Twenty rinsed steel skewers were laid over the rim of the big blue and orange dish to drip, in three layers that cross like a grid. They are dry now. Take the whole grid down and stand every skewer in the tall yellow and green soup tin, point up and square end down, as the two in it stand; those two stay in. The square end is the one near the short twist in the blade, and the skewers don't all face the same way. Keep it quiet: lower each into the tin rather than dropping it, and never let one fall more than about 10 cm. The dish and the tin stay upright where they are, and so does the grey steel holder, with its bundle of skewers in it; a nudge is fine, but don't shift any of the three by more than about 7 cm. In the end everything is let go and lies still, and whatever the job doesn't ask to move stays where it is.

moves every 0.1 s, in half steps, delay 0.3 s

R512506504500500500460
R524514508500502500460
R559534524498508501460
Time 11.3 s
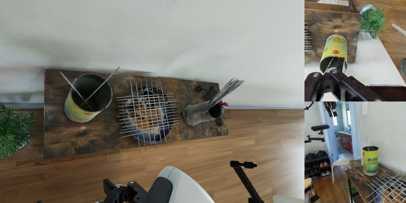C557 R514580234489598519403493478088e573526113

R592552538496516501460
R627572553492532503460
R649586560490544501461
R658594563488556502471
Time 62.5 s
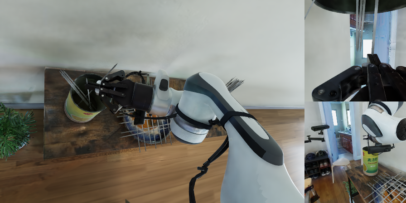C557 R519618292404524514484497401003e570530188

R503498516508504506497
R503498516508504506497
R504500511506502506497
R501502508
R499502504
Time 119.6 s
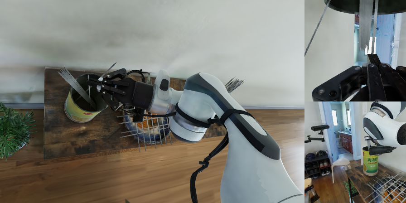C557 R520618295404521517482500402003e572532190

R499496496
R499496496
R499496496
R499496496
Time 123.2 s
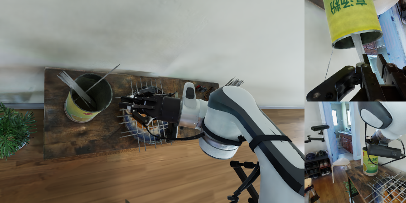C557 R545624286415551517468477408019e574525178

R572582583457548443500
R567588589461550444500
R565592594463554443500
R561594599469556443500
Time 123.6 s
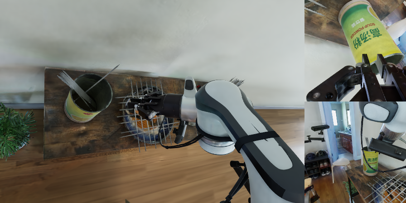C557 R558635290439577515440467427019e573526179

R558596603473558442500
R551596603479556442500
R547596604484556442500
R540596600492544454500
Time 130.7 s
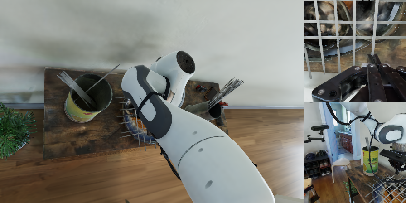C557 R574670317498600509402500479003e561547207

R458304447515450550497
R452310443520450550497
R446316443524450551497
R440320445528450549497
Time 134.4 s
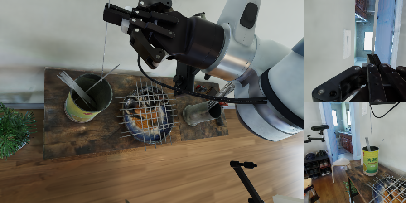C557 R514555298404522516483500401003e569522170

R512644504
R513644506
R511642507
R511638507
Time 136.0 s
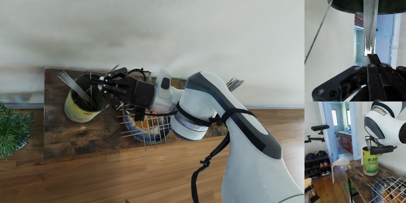C557 R520618295404522517483500401003e573532190

R498502511
R498502511
R498502511
R499502509
R498502505
hold
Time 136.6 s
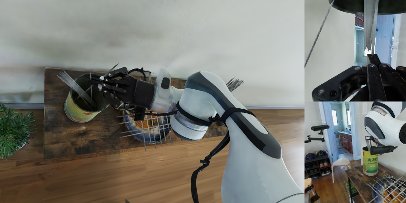C557 R520618296404522517483500401003e573532190

hold
R497496497
R497496497
R496496495
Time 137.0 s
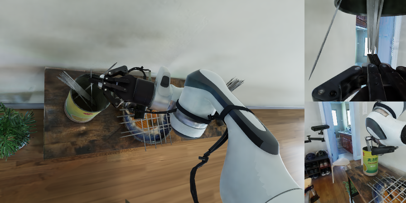C557 R521619297404522517483500401003e573533191

R498498494
R499498496
R501498496
hold
hold
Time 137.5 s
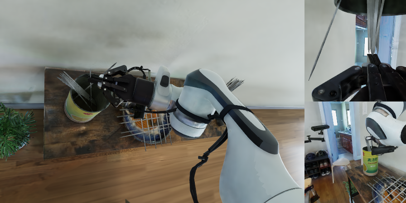C557 R520618297404522516483500401003e573533191

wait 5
R501500497498502501516
R501500497498502501516
R501500497498502501515
R501500497498502501505
hold
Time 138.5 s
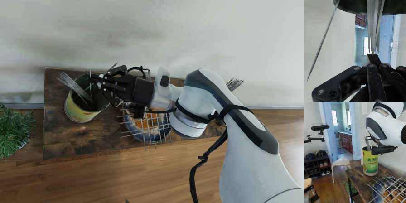C557 R520618297404521516483500401009e573533191

hold
hold
R503496501
R503496501
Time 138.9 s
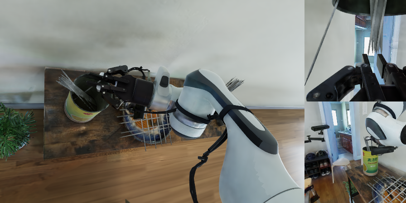C557 R520619297404521516483500401019e573533191

hold
hold
hold
hold
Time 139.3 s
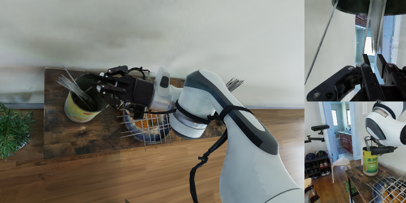C557 R520618297404521517483500401019e573533191

R509500490
R519498483
R552496460494502494500
R579496440487502488500
R603506436472506474500
R615514440459510462500
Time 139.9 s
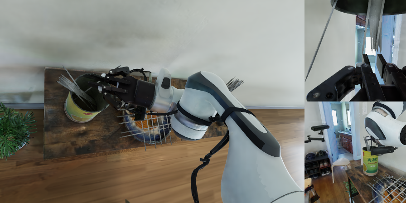C557 R522618296404521518482499402019e573532190

R613528464450516454500
R607542485447522447500
R599558510447526447500
R593568524448528444500
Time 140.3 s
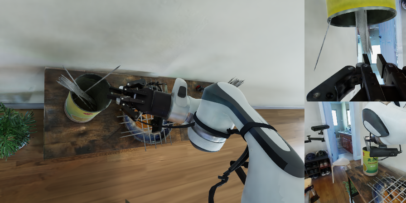C557 R537620289408534518476487404019e575528183

R587576543451532445500
R583580560453534445500
R579586572457538443500
R576592581458540443500
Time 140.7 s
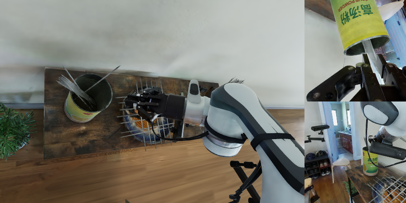C557 R553627289423561518457470415019e574526179

R573598587461542444500
R571602592465544442500
R568604595469546443500
R564606598473548442500
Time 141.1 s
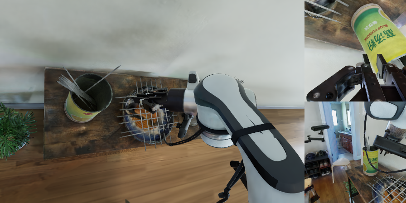C557 R564637295446582516432467435019e573528183

R558608598477548442500
R554610600480546443500
R545610592488534453500
R540610588492522465500
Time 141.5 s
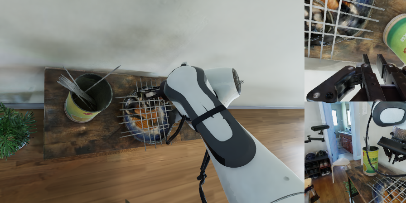C557 R574649304472596511411479460019e569534193

R529592570496510476500
R524572555498502484500
R517552543500498487500
R509536533500496489500
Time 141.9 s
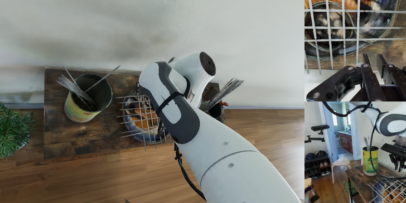C557 R578661312491599507403493479019e564542203

R507526527499494492500
R506522523499494492500
R505520521499494492500
R505520520499494492500
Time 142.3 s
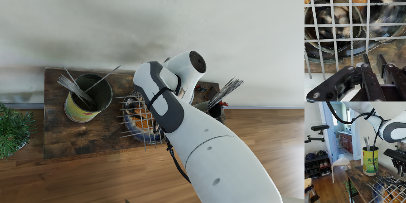C557 R581669316495600507402496482019e563549209

R504520518499494492500
R504520518499494492500
R504518518499494492500
R503518516500496494500
R500514513
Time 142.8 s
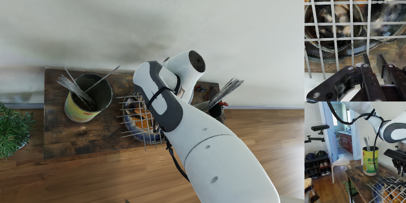C557 R581670317496600507402497481019e562550210

R499508509
R498502505
R496496501
R497494497
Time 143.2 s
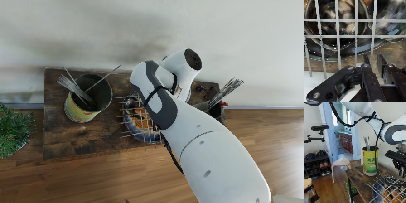C557 R582672319498600506402500479019e562552211

R499496496
R498496494
R498496494
R498496494
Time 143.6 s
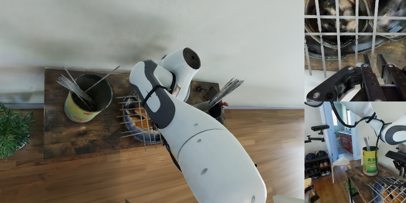C557 R582673320499600507402500479019e562553212

R498496494
R498496494
R498496494
R498496494
R500496494
R500498494
R500500494
R500500494
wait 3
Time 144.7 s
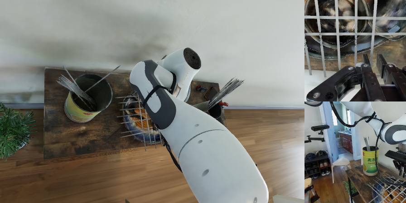C557 R581672319499600507402500480019e562552211

hold
hold
R501508497
R502514495
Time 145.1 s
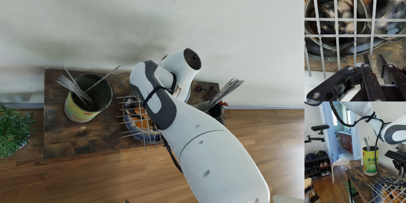C557 R581672319498600506402500480019e562552211

R501518496
R501520497
R501518502
R501516504
R502512506
R505510507
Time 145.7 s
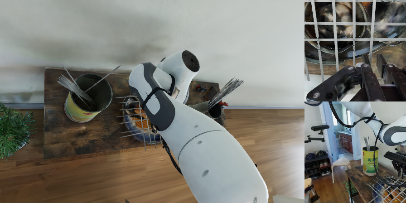C557 R581674318498600506402500480019e562552211

R505510507
R505508507
R503508508
R503508508
R500508506
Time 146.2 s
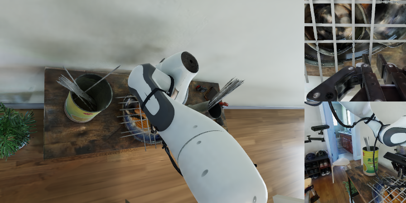C557 R581675317498600506402500480019e562552211

R500506506
R500502506
R500500506
R500498506
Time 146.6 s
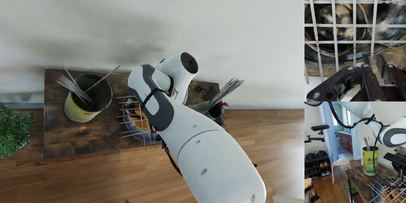C557 R581676317499600506402500480019e562552212

R499498504
hold
hold
hold
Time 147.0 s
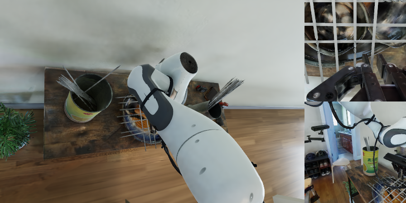C557 R582676318499600507402500480019e562553212

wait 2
R497500499498500501482
R499500498498500501482
R499500498498500501484
R499500498498500501494
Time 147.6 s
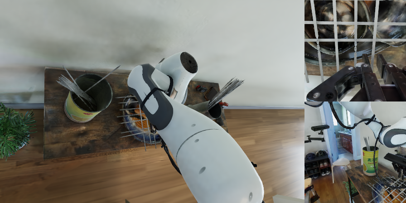C557 R582676318499600507402500479018e562553212

hold
hold
hold
hold
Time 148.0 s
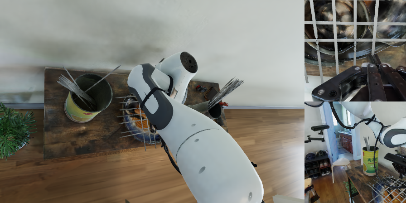C557 R581676318498600506402500479004e562553212

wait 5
R500488500
R499476498
R495444493
R493412486501498502497
R483366476505486513497
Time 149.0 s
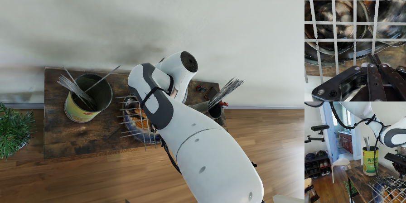C557 R581676318498600506402500479004e562553212

R473332465506476523497
R461310455511464536497
R451302445514456546497
R443304440520452550497
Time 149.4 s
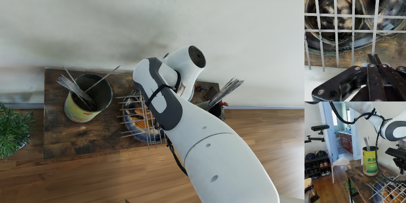C557 R580668319496600507403498478004e563550210

R438310439524450549497
R432318439528452549497
R426324441530452549497
R422330443534456547497
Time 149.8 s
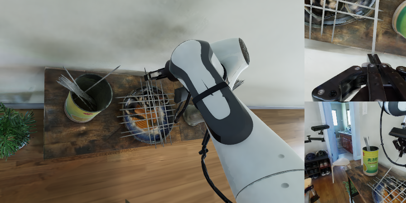C557 R574636317471595511413478455004e570538198

R423332445536458547497
R419334446539460545497
R418336448541462545497
R414340450543466544497
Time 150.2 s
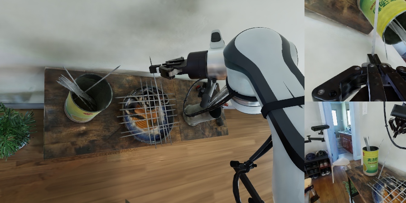C557 R563608311443581514435467431004e574530187

R411344451546468545497
R402352450548472545497
R395360448548476545497
R381380447547480543497
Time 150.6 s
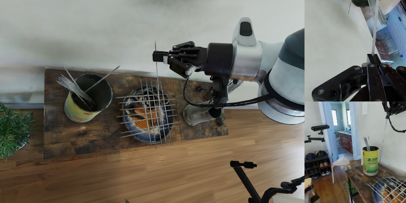C557 R550581306422560516460471413004e574526180

R370398444546484541497
R372444450534490530497
R378486454523494522497
R410518466512500511497
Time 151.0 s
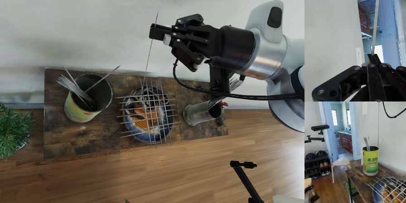C557 R533557301407534516479488403004e573524174

R437534478503506503497
R469532485500508500497
R489524487497508499497
R500518487497508497497
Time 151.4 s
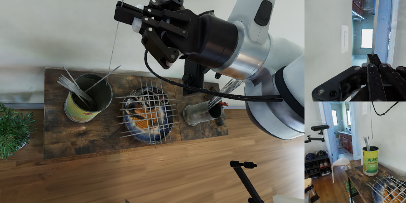C557 R516550297403520513486500401004e570522170

R500516489497508497497
R500516489497508497497
R500516489497508497497
R500514487497506497497
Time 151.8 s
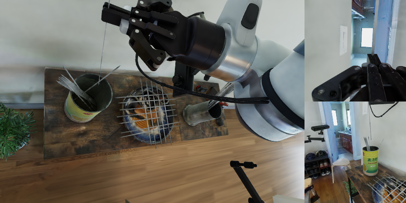C557 R513552296403519514486501401004e569522169

R499510490
R497506492
R497504499
hold
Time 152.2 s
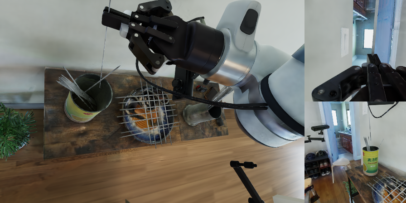C557 R513553295403520516483500401004e569521167

R499500504
R499500504
R499500504
R499500504
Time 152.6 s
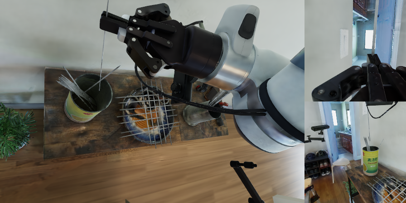C557 R513554294404521517482500402004e569521165

R499500504
R499500504
R499500504
R499500504
R499500504
R499500504
R499498504
R501498504
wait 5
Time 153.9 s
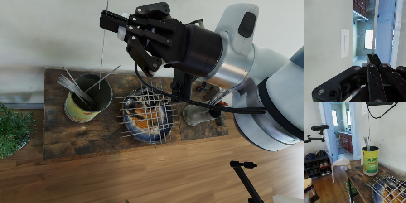C557 R513554295404520517482500402004e569521166

hold
R501512497
R503524497
R507560495
R511594494
R516632492
R520656491
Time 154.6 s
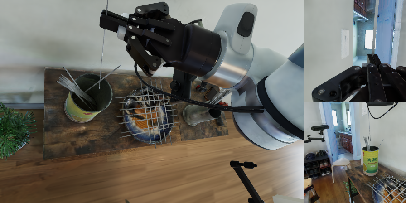C557 R513555296404521517482499402004e569521167

R522666490
R520666491
R521662493505502502497
R521658493507502502497
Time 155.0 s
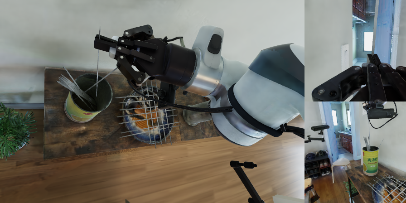C557 R515573295404521515484498401004e570523172

R520644495507504502497
R520630495507504502497
R516604497504504501497
R514586497504504501497
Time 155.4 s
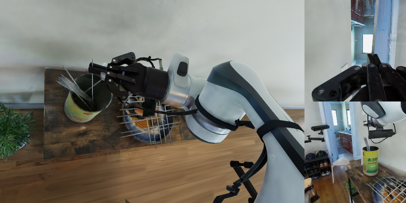C557 R517595294403521514485497401004e571526179

R512558498506504500497
R510538499506504500497
R508520499506504500497
R508508497506504500497
